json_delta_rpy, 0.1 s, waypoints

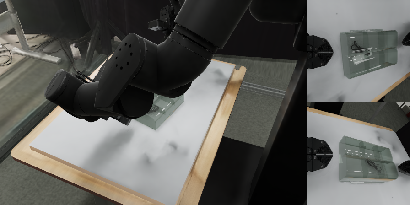R 262 -105 45, -34 66 -67, 89 -2 -46, 2. L 316 161 40, -33 -51 -79, -92 38 14, 2. Camera -37 730 700, 31 -68 -66, -91 -41 0

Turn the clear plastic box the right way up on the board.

{"right": {"position": {"x": 2.8, "y": 10.3, "z": -10.6}, "rotation": {"roll": 0.2, "pitch": -0.3, "yaw": -0.7}}, "left": {"position": {"x": -2.4, "y": -11.6, "z": -9.7}, "rotation": {"roll": -0.2, "pitch": 0.0, "yaw": 0.9}, "grip": 0.01}}
